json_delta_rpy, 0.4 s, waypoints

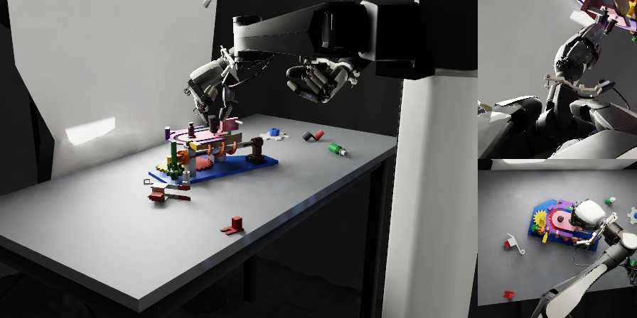R 381 -181 232, 75 66 7, -58 71 -40, 30, tips -12 -100 80, -12 -44 85, -23 -74 14, -41 -74 7, -58 -73 -5. L 507 -5 130, -7 -4 -100, 77 63 -9, 25, tips 13 -97 78, 13 -47 77, 18 -72 14, 35 -73 4, 53 -71 -3. Camera -527 1046 492, 64 -71 -31, -74 -67 0

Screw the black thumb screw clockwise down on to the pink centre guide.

{"right": {"position": {"x": 0.0, "y": 0.1, "z": 0.0}, "grip": 0.37, "thumb": {"thumb_x": -0.1, "thumb_y": 0.7, "thumb_z": -0.1}, "index": {"index_x": -0.1, "index_y": -0.4, "index_z": -0.1}}, "left": {"position": {"x": -2.1, "y": 0.0, "z": -1.2}, "rotation": {"roll": -1.8, "pitch": -0.7, "yaw": 0.3}, "grip": 0.33, "thumb": {"thumb_x": 0.1, "thumb_y": 0.3, "thumb_z": -0.1}, "index": {"index_x": 0.1, "index_y": -0.6, "index_z": -0.2}, "middle": {"middle_x": 0.0, "middle_y": 0.0, "middle_z": 0.1}, "ring": {"ring_x": 0.0, "ring_y": 0.0, "ring_z": -0.1}}}
